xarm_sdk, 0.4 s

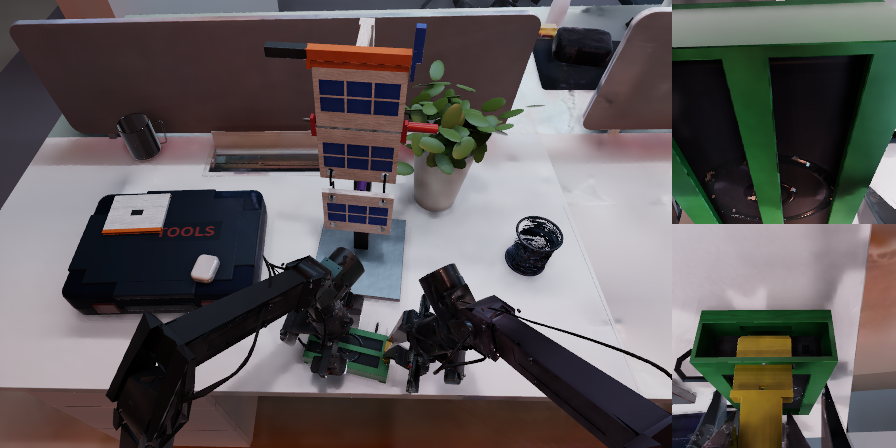R 303 -61 71, 12 54 -83, -98 22 0, 20. L 318 15 33, -7 -26 -96, 98 -21 -1, 78. Camera 4 -4 815, 61 6 -79, 5 -100 -3
right.set_servo_cartesian([303.1, -60.9, 71.3, 179.9, 33.8, -102.6])
right.set_gripper_position(191)
left.set_servo_cartesian([318.4, 14.5, 33.0, -179.3, 15.8, 78.2])
left.set_gripper_position(755)

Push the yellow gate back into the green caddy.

right.set_servo_cartesian([302.9, -60.9, 61.3, 179.8, 33.7, -102.8])
right.set_gripper_position(0)
left.set_gripper_position(357)
